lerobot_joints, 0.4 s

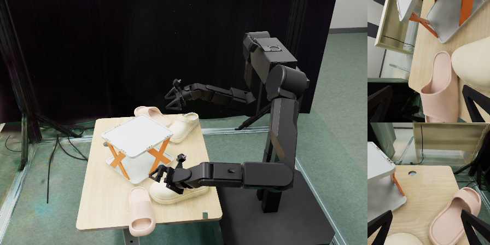R joints 2 6 -2 -112 -5 0 42, 443 -236 185, 93 -1 -37, 0 -100 2, 99. L joints 21 -47 -21 83 -21 -38 12, 507 321 155, 70 -51 -50, -65 -16 -75, 99. Camera 513 1324 1122, -8 -82 -56, -99 10 0
{"right_j1.pos": 2.5, "right_j2.pos": 5.7, "right_j3.pos": -2.5, "right_j4.pos": -112.1, "right_j5.pos": -5.2, "right_j6.pos": 0.0, "right_j7.pos": 41.7, "right_grip.pos": 99, "left_j1.pos": 21.0, "left_j2.pos": -47.1, "left_j3.pos": -21.4, "left_j4.pos": 82.9, "left_j5.pos": -20.6, "left_j6.pos": -38.4, "left_j7.pos": 12.2, "left_grip.pos": 99}

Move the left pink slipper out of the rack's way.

{"right_j1.pos": 2.5, "right_j2.pos": 5.7, "right_j3.pos": -2.5, "right_j4.pos": -112.1, "right_j5.pos": -5.2, "right_j6.pos": 0.0, "right_j7.pos": 41.7, "right_grip.pos": 99, "left_j1.pos": 37.7, "left_j2.pos": -49.8, "left_j3.pos": -40.9, "left_j4.pos": 68.9, "left_j5.pos": -47.9, "left_j6.pos": -32.2, "left_j7.pos": 38.1, "left_grip.pos": 99}
